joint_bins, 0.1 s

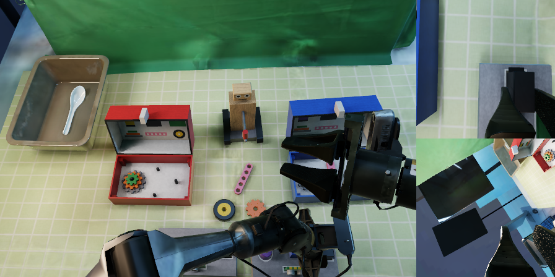R joints 15 60 -68 67 59 52, 215 -62 415, 36 91 -23, -53 0 -85, 37. L joints -67 118 -84 -14 37 31, 169 -157 48, 2 -42 -91, -100 -3 -1, 34. Camera -2 5 851, 49 10 -87, 5 -100 -8

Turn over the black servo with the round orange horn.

128 128 128 128 128 128 96 128 129 127 130 129 127 85
